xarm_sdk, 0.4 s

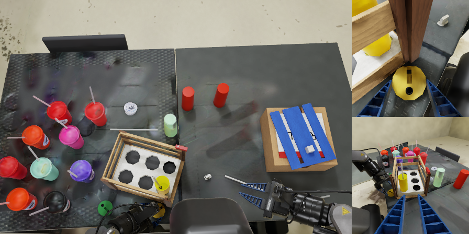R 218 -188 316, 37 87 -34, 92 -40 0, 23. L 188 117 23, 38 -60 -71, -84 -54 0, 60. Camera 67 30 1308, 38 -1 -92, -3 -100 -1
right.set_servo_cartesian([217.8, -188.4, 316.0, -179.2, -70.4, 66.0])
right.set_gripper_position(190)
left.set_servo_cartesian([188.1, 117.1, 23.4, 179.9, -44.8, -57.5])
left.set_gripper_position(503)

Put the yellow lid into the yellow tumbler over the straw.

right.set_servo_cartesian([217.9, -188.5, 315.9, -179.2, -70.4, 66.0])
right.set_gripper_position(201)
left.set_servo_cartesian([184.5, 128.3, 56.2, 179.7, -44.9, -60.8])
left.set_gripper_position(162)
